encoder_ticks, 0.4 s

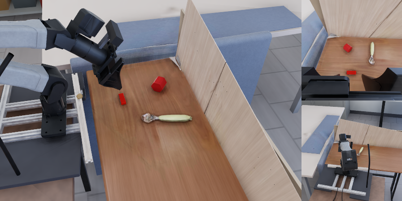R joints 23 37 19 -27 13 13, 197 53 93, 72 7 -69, 8 -100 -1, 73. Camera 170 -684 705, 13 71 -70, 98 -19 0
2306,2466,2263,1745,2191,2194,73

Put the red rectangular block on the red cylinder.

2341,2454,2212,1749,2223,2228,73
